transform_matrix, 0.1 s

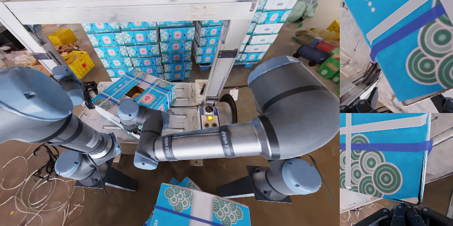R 203 269 144, 20 29 -94, -38 -86 -34, 0. L 408 610 140, 20 16 -97, -82 -52 -26, 88. Camera -115 3 757, 59 7 -80, 7 -100 -4
right matrix: 0.902 -0.383 0.202 0.203 -0.428 -0.857 0.287 0.269 0.063 -0.345 -0.937 0.144; gripper: 0.000
left matrix: 0.541 -0.816 0.204 0.408 -0.840 -0.516 0.164 0.610 -0.029 -0.260 -0.965 0.140; gripper: 0.088

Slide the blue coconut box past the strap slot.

right matrix: 0.901 -0.383 0.204 0.221 -0.428 -0.862 0.272 0.267 0.071 -0.332 -0.941 0.145
left matrix: 0.542 -0.813 0.212 0.420 -0.840 -0.517 0.168 0.611 -0.027 -0.268 -0.963 0.143
